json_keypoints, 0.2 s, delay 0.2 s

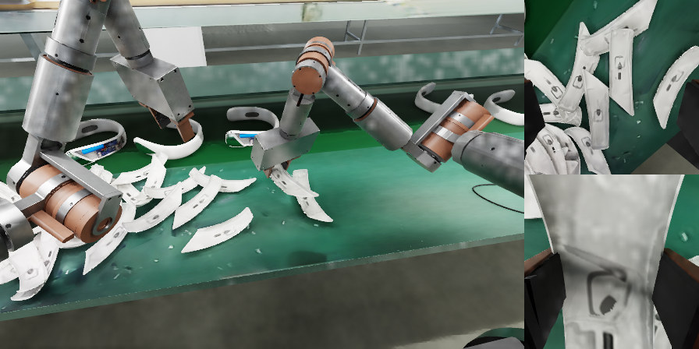R 628 -137 93, 29 10 -95, 34 -94 0, 44. L 635 88 240, 13 -14 -98, -76 -65 0, 72. Base. Head -10 43. Camera 149 -15 532, 72 -13 -68, -18 -98 0
{"right": {"points": [593.1, -148.5, 206.8, 616.9, -106.2, 92.4, 638.5, -166.8, 92.6]}, "left": {"points": [619.7, 104.8, 358.0, 600.2, 57.9, 239.9, 669.8, 118.1, 240.4]}, "base": [0.0, 0.0, 0.000], "head": [-0.179, 0.749]}

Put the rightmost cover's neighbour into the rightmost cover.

{"right": {"points": [572.5, -207.8, 198.8, 613.9, -176.3, 86.3, 617.0, -237.9, 87.1]}, "left": {"points": [619.6, 104.7, 358.0, 600.3, 57.9, 239.8, 669.8, 118.2, 240.4]}}
